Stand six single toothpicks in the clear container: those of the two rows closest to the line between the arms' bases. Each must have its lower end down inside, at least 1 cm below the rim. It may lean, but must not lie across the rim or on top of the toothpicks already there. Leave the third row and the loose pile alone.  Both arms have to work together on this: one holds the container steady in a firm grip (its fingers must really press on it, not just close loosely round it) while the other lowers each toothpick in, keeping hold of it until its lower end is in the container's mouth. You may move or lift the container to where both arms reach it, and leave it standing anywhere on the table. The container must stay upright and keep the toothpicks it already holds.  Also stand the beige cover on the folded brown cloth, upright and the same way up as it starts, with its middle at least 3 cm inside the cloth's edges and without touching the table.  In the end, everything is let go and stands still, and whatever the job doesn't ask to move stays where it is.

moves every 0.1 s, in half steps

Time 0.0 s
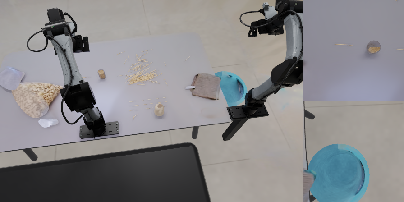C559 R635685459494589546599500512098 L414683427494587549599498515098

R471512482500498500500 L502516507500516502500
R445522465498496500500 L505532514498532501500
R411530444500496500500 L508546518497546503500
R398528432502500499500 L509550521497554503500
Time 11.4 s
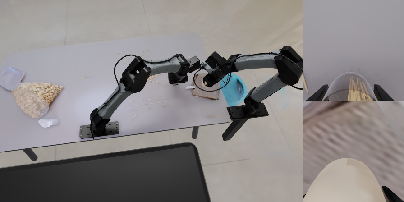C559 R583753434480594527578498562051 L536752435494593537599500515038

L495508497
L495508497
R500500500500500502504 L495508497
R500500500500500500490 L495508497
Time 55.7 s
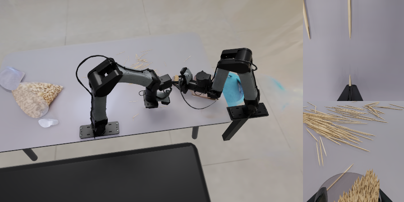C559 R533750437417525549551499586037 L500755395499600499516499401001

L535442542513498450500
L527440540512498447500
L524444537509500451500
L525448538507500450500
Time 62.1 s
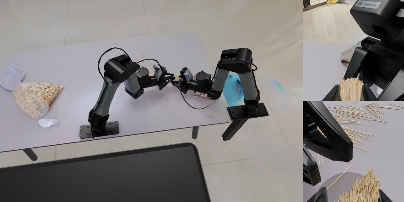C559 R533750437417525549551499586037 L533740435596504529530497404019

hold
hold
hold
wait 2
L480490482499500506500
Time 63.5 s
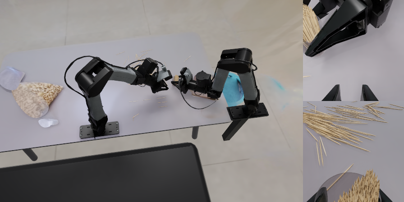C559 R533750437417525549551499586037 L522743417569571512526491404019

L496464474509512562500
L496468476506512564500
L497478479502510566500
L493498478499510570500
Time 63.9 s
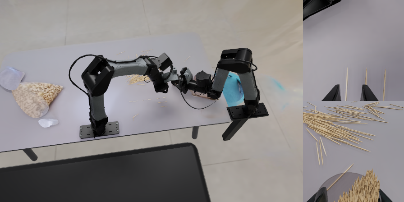C559 R533750437417525549551499586037 L519739410535593503521495402019

L492506482499508570500
L494522482500508558500
L495536480500506548500
L493556486503502530500
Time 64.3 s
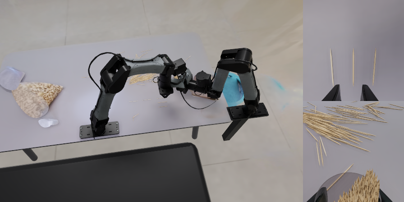C559 R533750437417525549551499586037 L519744405503600497516496401019

L496566493504500516500
L493560496502498507500
L484558492500498508500
L484550492498498508500
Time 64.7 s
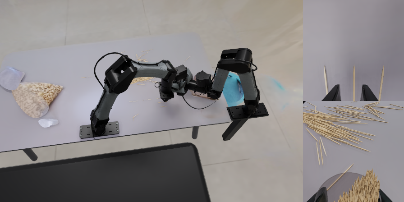C559 R533750437417525549551499586037 L519753405501600498517498401019

L485542492499500506500
L486534490499500506500
L484528490499500506500
L486520490499500506500
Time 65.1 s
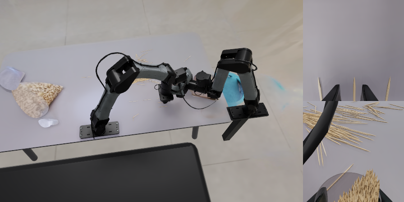C559 R533750437417525549551499586037 L519757405501600498517498401019

L488514491499500506500
L487512493499500506500
L487512493499500506500
L487512493499500506500
L488512491499500506500
L487512493499500506500
L487512493499500506500
L487512493499500506495
L487512493499500506495
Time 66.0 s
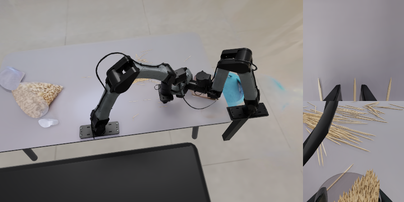C559 R533750437417525549551499586037 L519757405501600499517499401017

L488512491499500506495
L488512491499500506495
L488510489497500505495
L488510489497500505495
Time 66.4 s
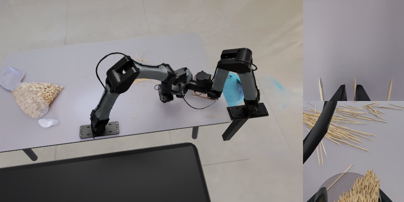C559 R533750437417525549551499586037 L519757405500600500517500401008

L489510493497500505495
L489510493497500503495
L491510494
L491510494
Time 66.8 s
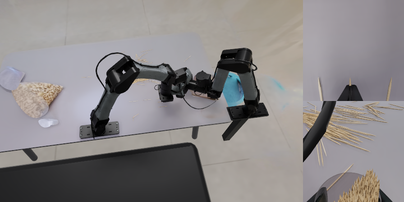C559 R533750437417525549551499586037 L519757405500600500517500401001

L489510493
L489510493
L490484499
L490458506
L498448516503500488500
L522438535511498464500
L524428541515498448500
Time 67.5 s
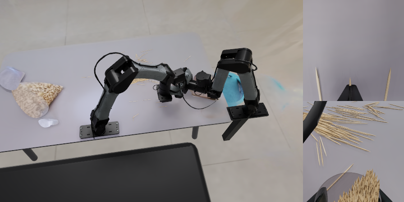C559 R533750437417525549551499586037 L517756405503600500518499402001

L515418539514496444500
L513418538512498443500
L513422536510500445500
L513424538510500445500
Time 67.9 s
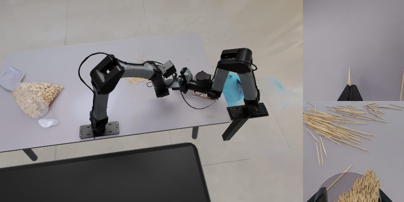C559 R533750437417525549551499586037 L519750411530595508522501402001

L513422536512500445500
L514420535512502445500
L512420534512502445500
L511420536514502444500
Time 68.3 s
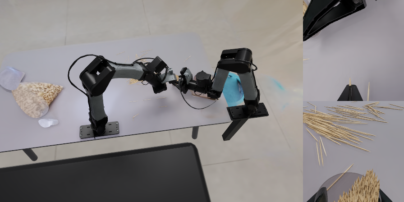C559 R533750437417525549551499586037 L520745418554583515525501403001

L510420534514502444500
L508420533512502445500
L509420531512502445500
L509420529512500445500
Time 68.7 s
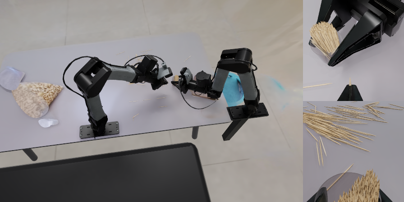C559 R533750437417525549551499586037 L522739424575563522527502404001

L508422527510500447500
L506428524510500447500
L506432524510500447500
L511446523505500450500
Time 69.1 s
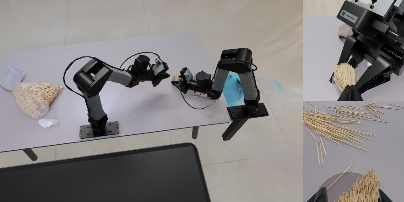C559 R533750437417525549551499586037 L525729429589535528529504404001

L514462526502500453500
L523478524501500455500
L528490522501500455500
L529508518495500470500
